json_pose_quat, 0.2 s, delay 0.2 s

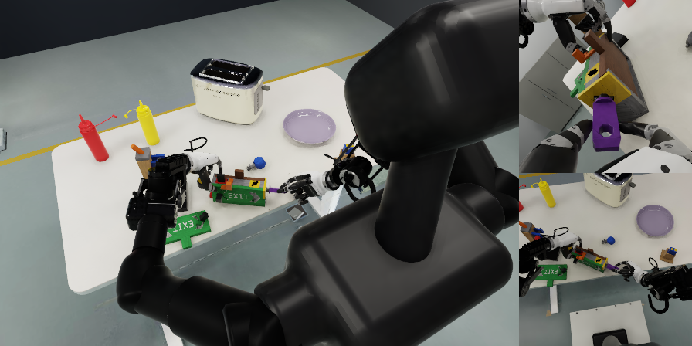R 385 -54 57, 38 90 -23, 60 -43 -68, 23, tips -21 118 184, -22 164 203, -34 117 152, -55 123 145, -76 129 139. L 488 95 72, -31 -36 -88, 76 -65 0, 46, tips 20 124 171, 22 204 183, 30 145 130, 52 150 125, 74 154 119. Camera -105 274 811, 58 -31 -75, -47 -88 0
{"right": {"position": [0.385, -0.054, 0.057], "rotation": [0.512, -0.768, -0.155, -0.351], "gripper": 0.023, "thumb": [-0.021, 0.118, 0.184], "index": [-0.022, 0.164, 0.203], "middle": [-0.034, 0.117, 0.152], "ring": [-0.055, 0.123, 0.145], "little": [-0.076, 0.129, 0.139]}, "left": {"position": [0.488, 0.095, 0.072], "rotation": [0.100, 0.882, 0.404, -0.220], "gripper": 0.046, "thumb": [0.020, 0.124, 0.171], "index": [0.022, 0.204, 0.183], "middle": [0.030, 0.145, 0.130], "ring": [0.052, 0.150, 0.125], "little": [0.074, 0.154, 0.119]}}

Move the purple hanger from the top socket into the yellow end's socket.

{"right": {"position": [0.391, -0.045, 0.058], "rotation": [0.511, -0.768, -0.160, -0.352], "gripper": 0.000, "index": [-0.022, 0.163, 0.203]}, "left": {"gripper": 0.000, "index": [0.022, 0.203, 0.183]}}
